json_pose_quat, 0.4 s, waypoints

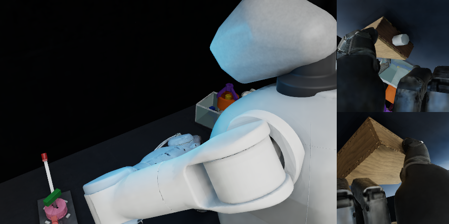R 303 -241 34, 11 33 -94, -95 31 0, 73, tips -63 -51 200, -64 -138 201, -27 -76 98, -7 -80 92, 11 -87 83. L 347 -110 55, -16 -48 -86, 95 -31 0, 75, tips -59 54 199, -60 143 200, -22 76 100, -3 78 94, 16 85 83. Camera -194 547 797, 63 -56 -55, -66 -75 0
{"right": {"position": [0.303, -0.241, 0.034], "rotation": [0.142, -0.577, 0.798, 0.101], "gripper": 0.073, "thumb": [-0.063, -0.051, 0.200], "index": [-0.064, -0.138, 0.201], "middle": [-0.027, -0.076, 0.098], "ring": [-0.007, -0.080, 0.092], "little": [0.011, -0.087, 0.083]}, "left": {"position": [0.347, -0.110, 0.055], "rotation": [0.154, 0.779, 0.569, -0.213], "gripper": 0.075, "thumb": [-0.059, 0.054, 0.199], "index": [-0.060, 0.143, 0.200], "middle": [-0.022, 0.076, 0.100], "ring": [-0.003, 0.078, 0.094], "little": [0.016, 0.085, 0.083]}}

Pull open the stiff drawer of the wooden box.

{"right": {"gripper": 0.058, "thumb": [-0.064, -0.050, 0.200], "index": [-0.063, -0.138, 0.201]}, "left": {"position": [0.347, -0.111, 0.055], "rotation": [0.153, 0.781, 0.568, -0.210], "gripper": 0.074, "thumb": [-0.059, 0.055, 0.199], "index": [-0.059, 0.143, 0.200]}}
